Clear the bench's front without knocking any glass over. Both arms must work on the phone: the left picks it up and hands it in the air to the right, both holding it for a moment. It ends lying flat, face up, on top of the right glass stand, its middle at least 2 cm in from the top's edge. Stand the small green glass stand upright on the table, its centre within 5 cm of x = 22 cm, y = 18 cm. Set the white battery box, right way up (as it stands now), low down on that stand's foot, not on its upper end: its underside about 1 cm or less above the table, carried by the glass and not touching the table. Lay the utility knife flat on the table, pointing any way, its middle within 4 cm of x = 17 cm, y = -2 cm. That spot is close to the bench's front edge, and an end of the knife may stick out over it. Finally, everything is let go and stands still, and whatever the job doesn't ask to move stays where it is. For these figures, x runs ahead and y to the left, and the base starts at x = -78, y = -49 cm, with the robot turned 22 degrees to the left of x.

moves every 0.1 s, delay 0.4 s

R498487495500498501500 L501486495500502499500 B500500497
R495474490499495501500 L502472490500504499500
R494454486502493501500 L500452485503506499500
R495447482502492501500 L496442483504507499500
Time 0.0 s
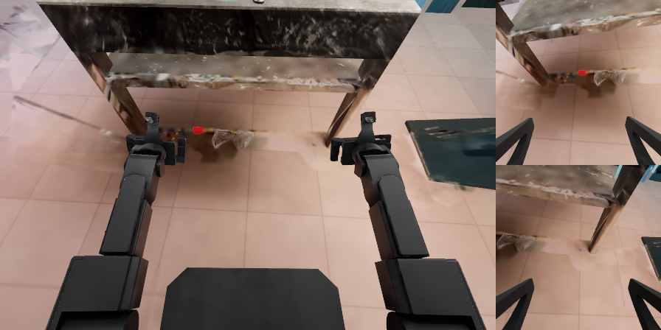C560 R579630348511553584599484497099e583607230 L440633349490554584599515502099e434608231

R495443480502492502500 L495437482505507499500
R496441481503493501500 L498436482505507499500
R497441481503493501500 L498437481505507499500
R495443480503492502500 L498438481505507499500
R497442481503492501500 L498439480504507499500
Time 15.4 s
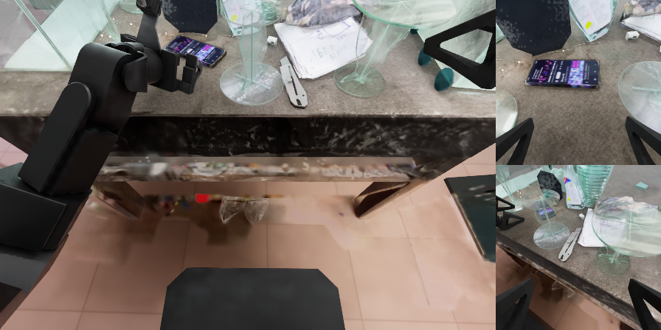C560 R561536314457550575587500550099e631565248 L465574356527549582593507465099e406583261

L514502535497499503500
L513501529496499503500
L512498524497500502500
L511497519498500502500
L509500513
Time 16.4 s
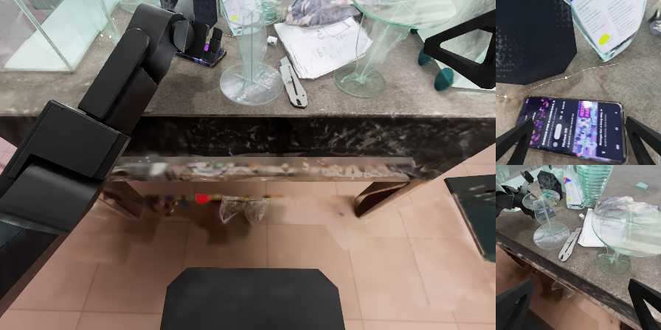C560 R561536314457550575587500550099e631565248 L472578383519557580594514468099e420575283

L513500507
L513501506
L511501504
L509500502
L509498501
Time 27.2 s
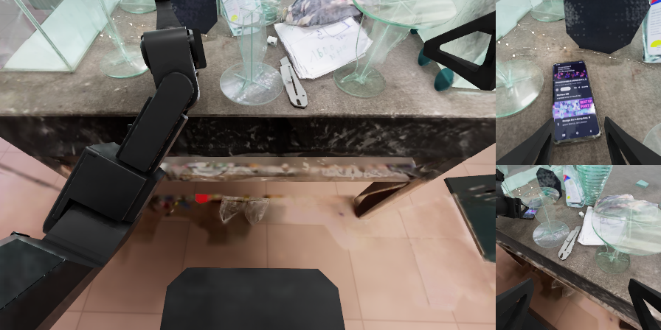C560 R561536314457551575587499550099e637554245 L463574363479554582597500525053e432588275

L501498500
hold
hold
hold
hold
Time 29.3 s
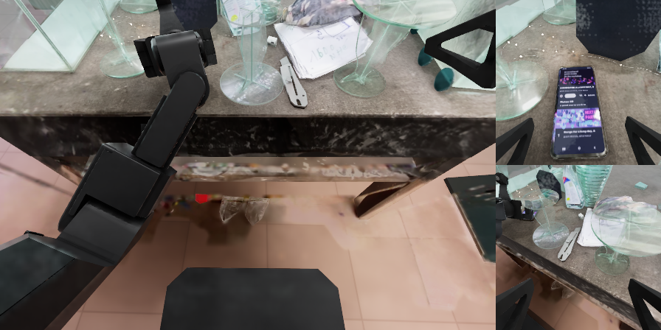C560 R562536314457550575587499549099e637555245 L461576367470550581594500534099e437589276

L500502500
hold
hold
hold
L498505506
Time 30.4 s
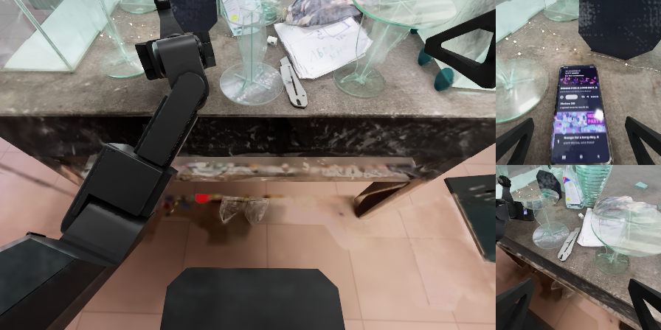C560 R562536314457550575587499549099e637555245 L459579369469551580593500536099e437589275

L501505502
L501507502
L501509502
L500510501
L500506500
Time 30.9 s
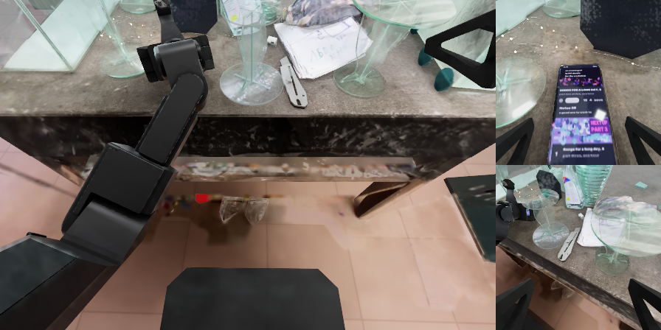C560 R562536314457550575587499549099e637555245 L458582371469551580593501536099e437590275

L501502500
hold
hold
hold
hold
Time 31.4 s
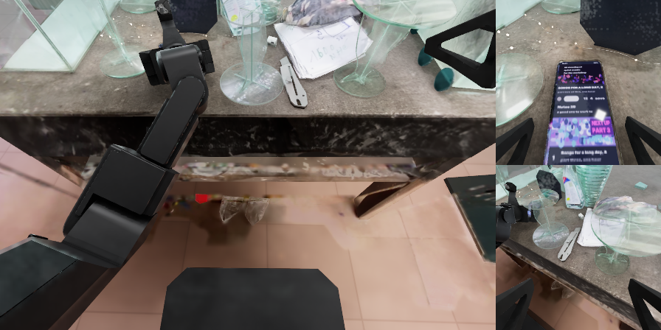C560 R562536314457550575587499549099e637555245 L458585372469551580593501536099e438590275

hold
hold
L500500500500500500460
L500500500500500500460
L500500500500500500469
L500499500501500500485
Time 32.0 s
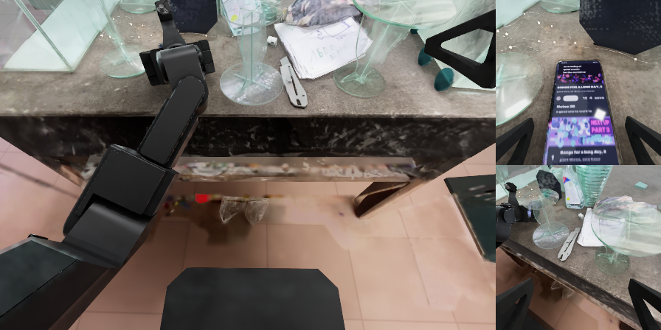C560 R562536314457550575587499549099e637555245 L458585372469551580593500536099e438590275

L500499500501500500484
L500500500500500500484
hold
hold
hold
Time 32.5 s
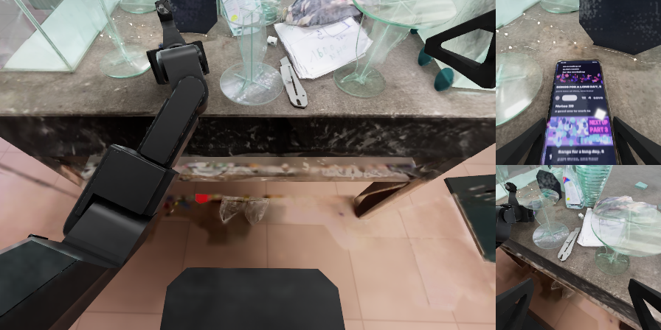C560 R562536314457550575587499549099e637555245 L458585372469551580593500536071e438590275

hold
L500500500500500500514
L500500500500500500510
L500500500500500500509
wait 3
L500503500
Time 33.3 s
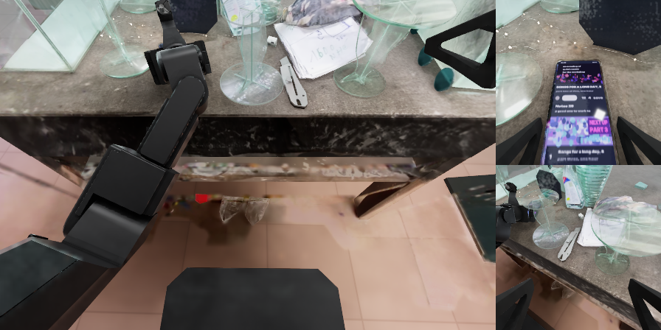C560 R562536314457550575587499549099e637555245 L458585372469551580593500536080e438590275

L500506500498500500500
L500508499497500499500
L500506500
L500504500
L499503500
L499503499
L499503499
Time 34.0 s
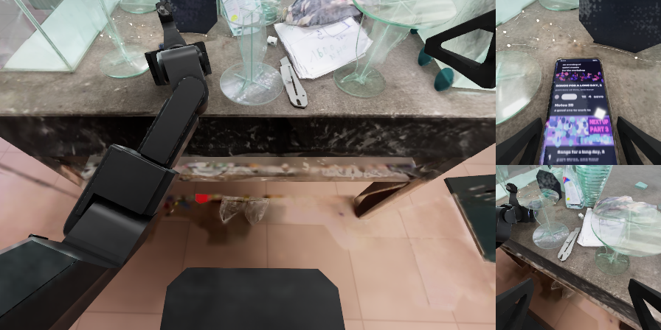C560 R562536314457550575587499549099e637555245 L458586372469552580593500536080e438590275

L499503500
L499502500500500500474
L499501500500500500474
L500501499499500500484
L500501499500500500484
L500501500500500500484
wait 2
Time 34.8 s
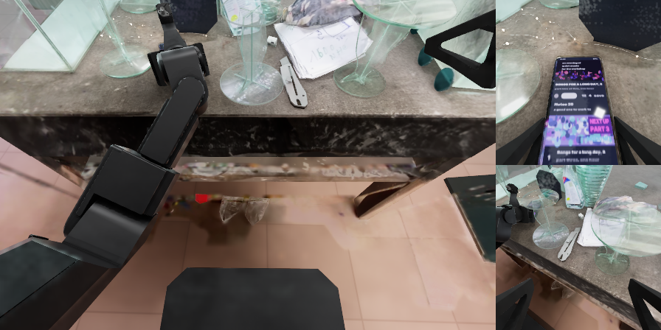C560 R562536314457550575587499549099e637555245 L458587372470553579593500536071e438590275

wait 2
L501490498
L502479496500502500490
L507470488501506501490
Re507487497 L511464481503510501490
Re508484496 L507464483506509502490
R501503498 L506463483506509502490
R499497499 L508462481504510502490
R499498499 L509456480505512501490
R498498499 L504465488505508501490
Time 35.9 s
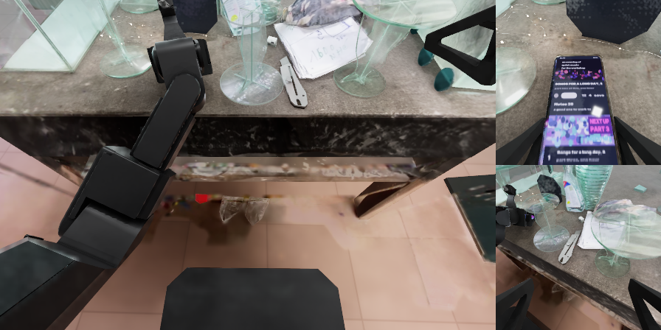C560 R561536315457549576587500549099e637554245 L462581366478557579596499528071e436590274

R499500500 L501461491506507501490
R499500500e505490498 L504457490505510501490e488488509
Re505489497 L503447487506512501490e484484511
R502500499 L502444488506513500490
L500443491507514501490
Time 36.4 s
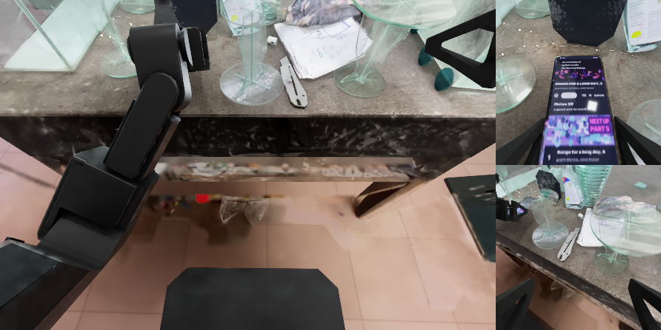C560 R562536315458550575587499549099e639551244 L466571358489557582599499514071e430589273

L498453494507510501490
R497498506500495501500 L501457495507511501490
R494497511499491501500 L507460494505516501490e473469514
R498494523499490501500 L506458496506516501490e469463515
R496493529499486501500 L505460498507516503490
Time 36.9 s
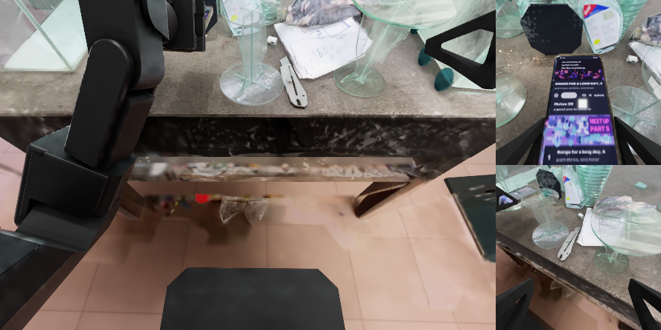C560 R562536314458550575587499550099e640549244 L472555352511557581599498488071e423582278

R495495531498485502500 L514471498505517502490
R496496532497486502500 L514477501504517501490e481471509
R495496532497486502500 L512477504503516500490e477466509
R494496532498486501500 L507481506504514504490
R494496532497486501500 L515487504502516502490
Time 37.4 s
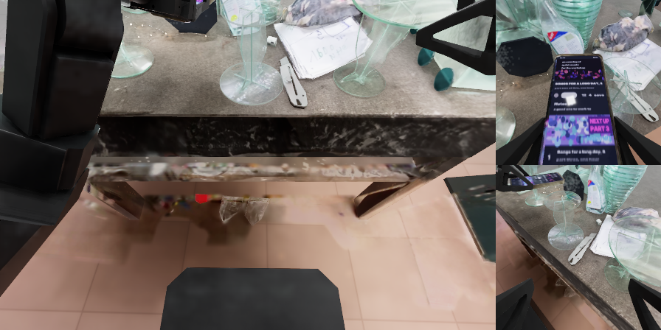C560 R556534317443551565574497567099e639549247 L477542350534555576592497461071e415571283

R493496531497485501500e487487532 L517490504502516501490e491475509
R494496532497485501500e487483533 L518489505502516501490e491472510
R495497532497486500500 L514491505503516503490
R493497533497486501500 L515492507501516501490
R491497532496485502500e480476535 L518493506501516501490
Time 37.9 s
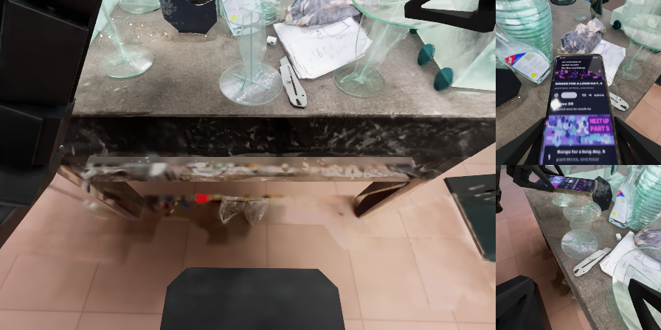C560 R550530329425552541546497589099e632548263 L489535348561553559571497430071e410561287

R493497532496486501500e481468534 L522492506501516501490e507476516
R496498533497487499500 L527492503501517500490e510475518
R495499528497490500500 L524494505502517501490
R494502523496494500500e483475521 L522495505501516500490
R499502515497497500500e495474509 L515495506500509500490
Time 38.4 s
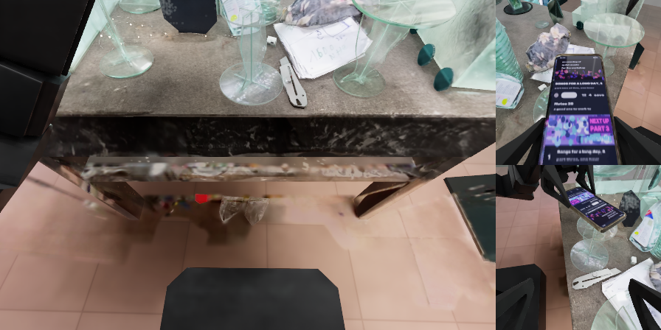C560 R545527338416551516517498598099e624541278 L497534348574553540548499412071e409554291

R505502511 L512494506500507501490
R506502506 L512493502501509501490e507480510
R505504503 L513492504502508500490e508477511
R505504503e507483496 L510494503502507501490
R504503503e508479495 L507495503501504501490
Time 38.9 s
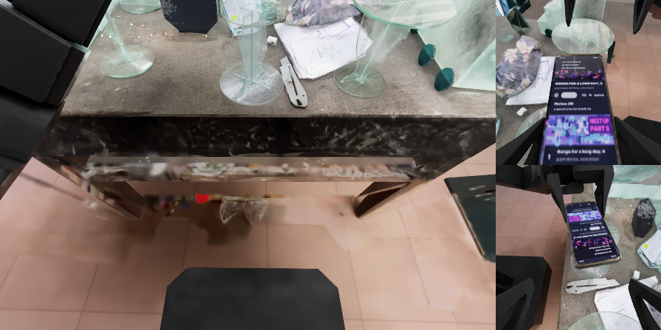C560 R541526347415553498497499600099e615528290 L509534348583553518522498402071e416547298

R506502503500502497500 L508494502501504501490
R500496501 L509493500502506500490
R498499499e503486498 L510492502502506500490
R498501499e503484498 L508493502501505500490e505482507
R503504500500501497500 L505493502e501484504
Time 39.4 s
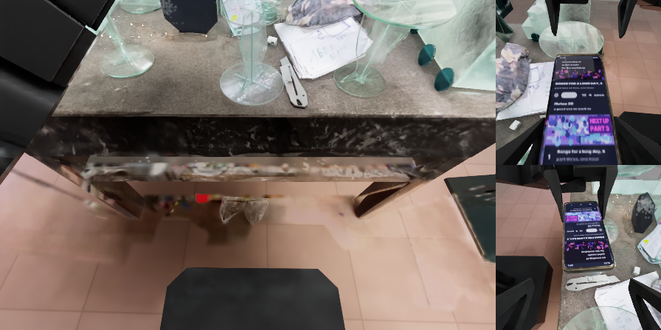C560 R543527348416554499499501600099e617522289 L513534349585553506508498400071e419541301

R502499501 L500494502
L498494502
L498494502
L498494502
L498495501
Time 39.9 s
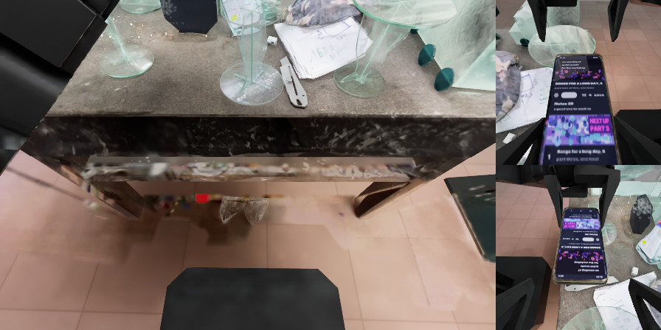C560 R542527348415553499499500600099e618520289 L517533348585552499500498400071e423537304

L499497501
hold
hold
hold
hold
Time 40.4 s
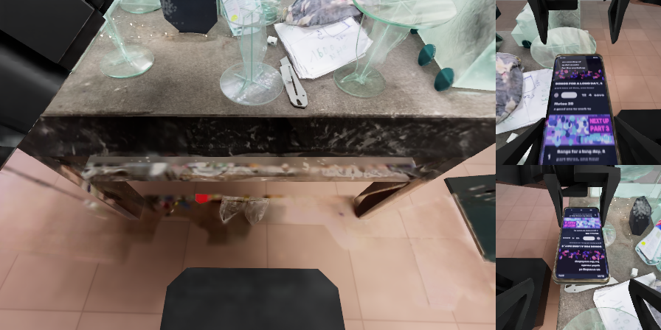C560 R542526349415552499499500600099e618519289 L517532349585552499500499400071e423536304

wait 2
R490506500
R480511500
R481508498
R477509494499497501500
R478507496
R479507495
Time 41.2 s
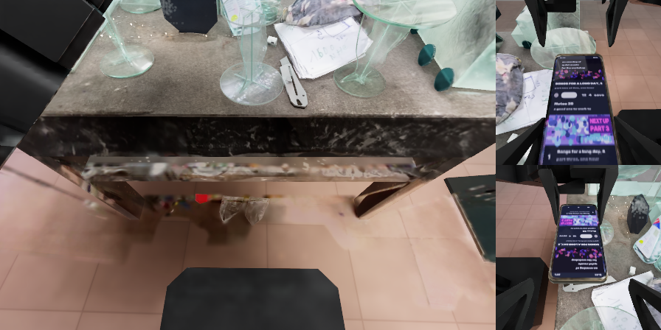C560 R542527350416554502502499600099e618519289 L517531349585552500500499400071e423536304

R481507496
R486503496
R487502496
R487501497
R486502496
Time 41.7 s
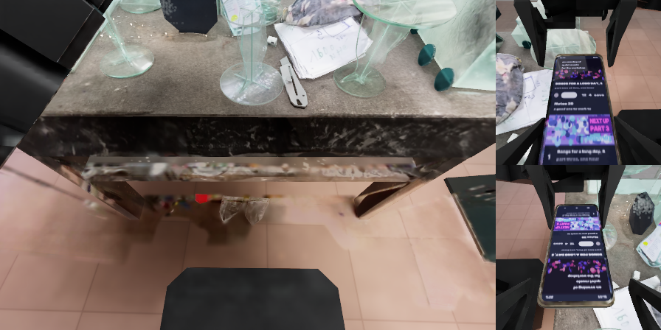C560 R535531350416554502502500600099e616522291 L517531349585552500500499400071e423536304

R485502496
R486502496
R488501496
R490501496
R493501496
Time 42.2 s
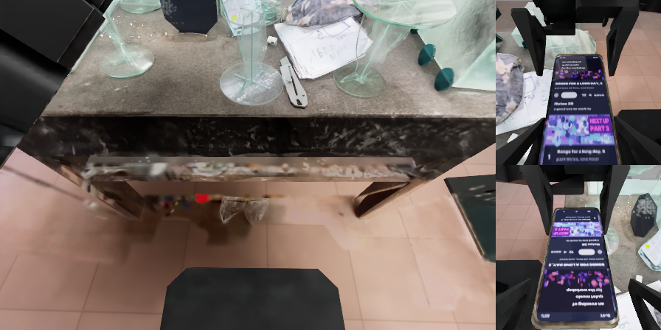C560 R532532350416554501502500600099e614522292 L517531349585552500500499400071e423536304

R493501496
R493501496
R494501497
R495501497
R497500498
hold
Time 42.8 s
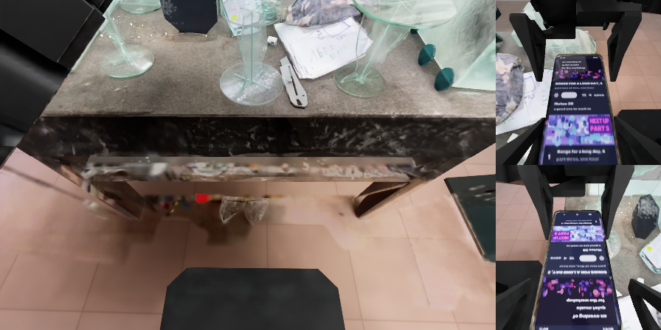C560 R530532350416554501501500600099e613523293 L517531349585552500500499400071e423536304

R500500500500500500460
R500500500500501500460
R500500500500500500469
R500500500500500500483
R500500500500500500483
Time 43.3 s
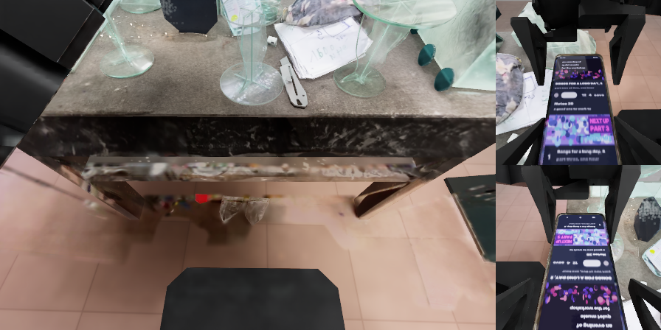C560 R528533349415553500500500600099e613524293 L517531349585552500500499400071e423536304

R500500500500500500484
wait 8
L500500499500500500529
L500500499500500500529
L500500499500500500524
L500501500500500500506
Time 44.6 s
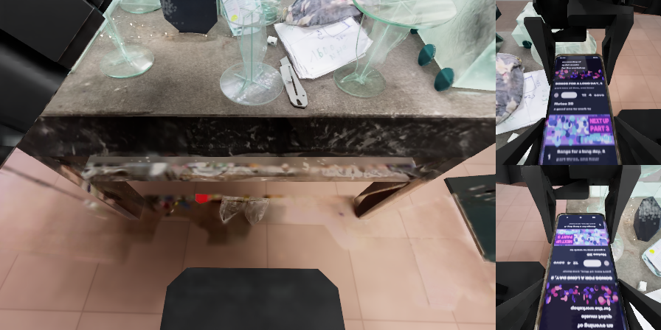C560 R528533349415553500500500600072e613524293 L517532349585552500500499400071e423536304

hold
hold
hold
L489493499
L478484499
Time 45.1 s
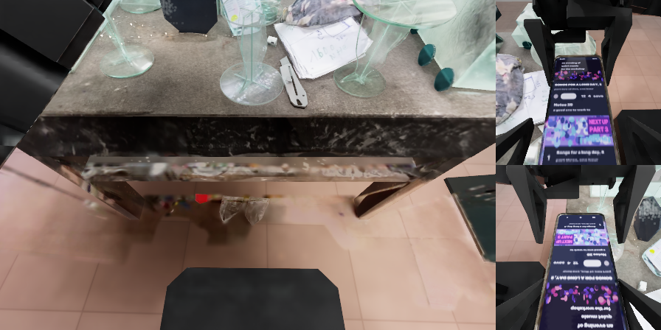C560 R528533349415553500500500600072e613524293 L517531349585552500500500400099e422536304

R509500501500505500490 L471487495501492498500
R518500502500510500490 L471494490502486495500
R531500501501514500490 L475508478503486494460
R540497502501518501490 L479518477502486494460
R540496500501518501490 L480517477503486493460
R537497499502517500490 L479516480503485493480
R535497499502517500490 L479518481503485494500
